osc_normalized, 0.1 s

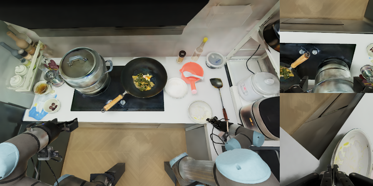R 406 -489 -6, 47 39 -79, 61 51 61, 6. L 376 337 397, 48 1 -88, 3 100 2, 88. Camera 268 -17 1007, 35 2 -94, -3 -100 -4

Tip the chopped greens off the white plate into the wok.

[0.000, 0.000, 0.000, 0.000, 0.000, 0.000, 0.94, 0.000, 0.000, 0.000, 0.000, 0.000, 0.000, -0.94]
